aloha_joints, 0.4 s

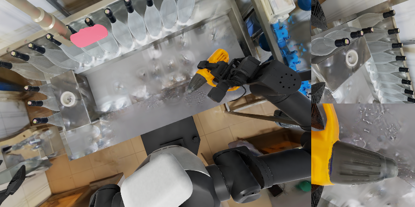R joints 46 -81 -50 -129 4 -6 73, 376 -326 187, 27 21 -94, 75 57 34, 91. L joints 45 56 100 -116 24 64 -93, 275 557 406, 72 -39 -58, -49 -87 -2, 92. Camera 287 -98 921, 4 8 -100, -33 -94 -9
[0.788, 0.973, 1.746, -2.028, 0.427, 1.120, -1.626, 1.00, 0.807, -1.418, -0.865, -2.246, 0.076, -0.097, 1.269, 0.98]

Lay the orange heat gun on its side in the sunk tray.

[0.788, 0.973, 1.746, -2.028, 0.427, 1.120, -1.626, 1.00, 0.797, -1.487, -0.862, -2.189, 0.047, -0.165, 1.239, 0.54]
